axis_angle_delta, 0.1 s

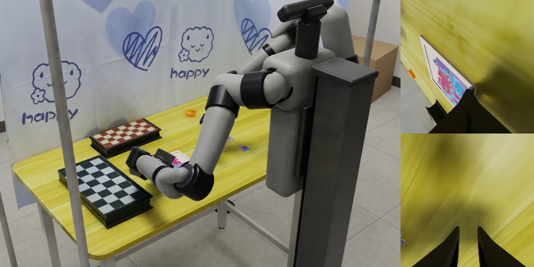R 396 -46 35, 2 0 -100, 82 57 1, 19. L 371 184 13, 35 -67 -65, -9 67 -73, 0. Camera -818 1024 969, 67 -55 -49, -64 -77 0

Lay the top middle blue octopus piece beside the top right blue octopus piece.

right position: 0.3 3.5 -0.2; rotation: 0.03 0.06 -1.00 17.4; gripper: 2.0
left position: -1.4 0.3 -2.0; rotation: 0.53 0.85 0.03 2.9
